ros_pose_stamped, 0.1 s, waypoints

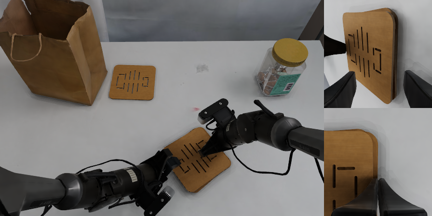R 344 -136 28, 31 19 -93, 56 -83 1, 0. L 248 -5 52, 43 -63 -65, -37 53 -76, 55. Camera 5 0 721, 54 2 -84, 2 -100 -1
right_pose: {position: {x: 0.3441, y: -0.1358, z: 0.0285}, orientation: {x: -0.939, y: -0.291, z: -0.178, w: 0.048}}
right_gripper: {position: 0.0000}
left_pose: {position: {x: 0.2481, y: -0.0046, z: 0.0516}, orientation: {x: -0.271, y: 0.866, z: -0.403, w: 0.121}}
left_gripper: {position: 0.0547}

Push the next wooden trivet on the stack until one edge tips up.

right_pose: {position: {x: 0.3375, y: -0.1267, z: 0.0287}, orientation: {x: -0.941, y: -0.286, z: -0.169, w: 0.071}}
left_pose: {position: {x: 0.2473, y: -0.0040, z: 0.0421}, orientation: {x: -0.273, y: 0.865, z: -0.403, w: 0.121}}
left_gripper: {position: 0.0560}
